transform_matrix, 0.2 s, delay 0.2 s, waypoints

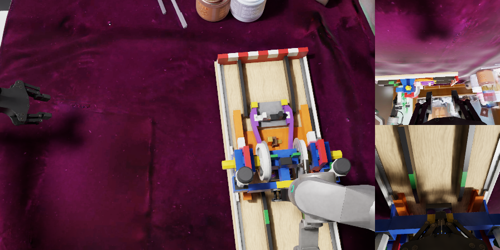R 330 -187 78, 21 3 -98, -15 99 0, 0. L 471 331 144, 15 -69 -70, 98 22 0, 33. Camera 126 13 1113, 32 2 -95, 6 -100 0
right matrix: -0.968 -0.148 0.205 0.330 -0.145 0.989 0.029 -0.187 -0.207 -0.001 -0.978 0.078; gripper: 0.000
left matrix: -0.153 0.976 0.152 0.471 0.686 0.216 -0.695 0.331 -0.711 -0.002 -0.703 0.144; gripper: 0.033

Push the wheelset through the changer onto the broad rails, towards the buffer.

right matrix: -0.966 -0.148 0.214 0.347 -0.146 0.989 0.027 -0.184 -0.215 -0.005 -0.977 0.082
left matrix: -0.154 0.976 0.154 0.472 0.686 0.217 -0.694 0.331 -0.711 -0.001 -0.703 0.144; gripper: 0.034
